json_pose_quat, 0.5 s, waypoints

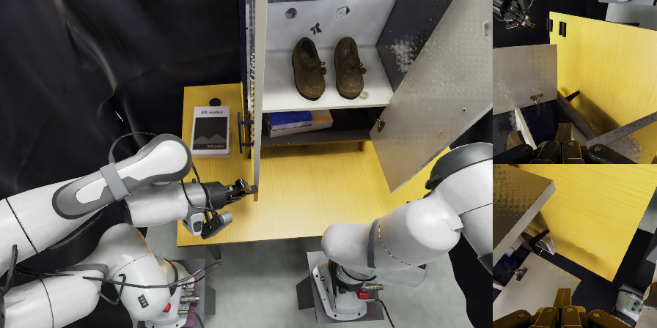R 164 -517 243, 34 82 -45, -86 9 -50, 2. L 195 -11 364, 30 -80 -52, -7 53 -85, 1. Camera -124 8 1118, 47 -1 -88, -6 -100 -2
{"right": {"position": [0.164, -0.517, 0.243], "rotation": [0.502, -0.659, 0.540, 0.150], "gripper": 0.002}, "left": {"position": [0.195, -0.011, 0.364], "rotation": [0.117, -0.105, 0.866, -0.475], "gripper": 0.001}}

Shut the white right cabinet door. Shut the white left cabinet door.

{"right": {"position": [0.243, -0.594, 0.237], "rotation": [0.513, -0.727, 0.455, -0.035]}, "left": {"position": [0.307, 0.050, 0.356], "rotation": [0.158, -0.181, 0.843, -0.482], "gripper": 0.002}}
